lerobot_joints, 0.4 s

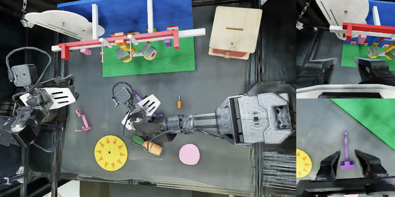R joints 7 20 8 -27 52 72, 14 7 70, 32 25 -91, 65 -76 2, 47. L joints -10 -10 4 -137 -104 79, 88 178 316, 68 5 -73, 12 -99 4, 37. Camera 1 -209 875, 5 23 -97, 1 -97 -23
{"right_j1.pos": 6.7, "right_j2.pos": 19.8, "right_j3.pos": 7.6, "right_j4.pos": -26.8, "right_j5.pos": 51.9, "right_j6.pos": 71.8, "right_grip.pos": 76, "left_j1.pos": -10.4, "left_j2.pos": -9.5, "left_j3.pos": 3.5, "left_j4.pos": -137.1, "left_j5.pos": -104.4, "left_j6.pos": 78.9, "left_grip.pos": 59}

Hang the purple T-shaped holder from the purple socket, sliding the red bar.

{"right_j1.pos": 6.1, "right_j2.pos": 19.4, "right_j3.pos": 7.3, "right_j4.pos": -26.8, "right_j5.pos": 51.3, "right_j6.pos": 72.0, "right_grip.pos": 75, "left_j1.pos": -6.3, "left_j2.pos": -9.9, "left_j3.pos": 3.1, "left_j4.pos": -129.7, "left_j5.pos": -102.1, "left_j6.pos": 88.1, "left_grip.pos": 57}
